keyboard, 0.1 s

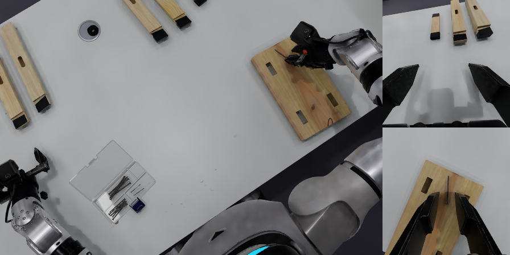R 234 716 299, -39 87 29, 61 1 79, 26. L -392 741 55, -48 53 70, 85 10 51, 85. Camera 773, 0 98 18, 100 0 0

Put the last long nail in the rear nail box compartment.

-
